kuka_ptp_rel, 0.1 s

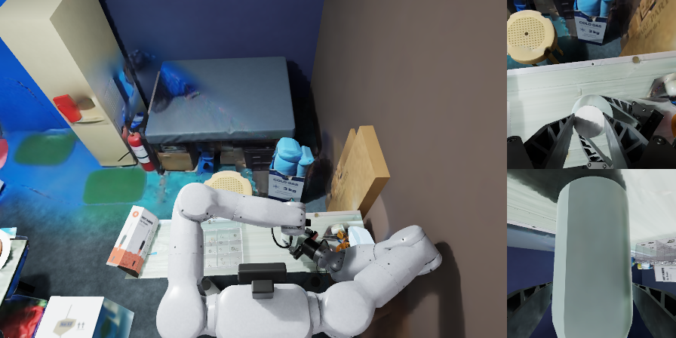R joints 0 -32 -68 -112 -118 42 22, 360 -127 89, 66 67 -33, -71 70 0, 70. L joints 165 88 -160 -100 -172 -5 68, 360 -120 188, 35 -5 -93, -10 -100 2, 30. Camera -133 9 1284, 57 1 -82, -2 -100 -2

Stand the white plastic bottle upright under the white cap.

R: PTP_REL {A1 0.00, A2 0.03, A3 0.02, A4 0.00, A5 -0.01, A6 -0.05, A7 -0.04}
R: GRIP(29.4)
L: PTP_REL {A1 0.05, A2 0.31, A3 -0.10, A4 0.35, A5 -0.07, A6 0.04, A7 0.05}
L: GRIP(0.0)
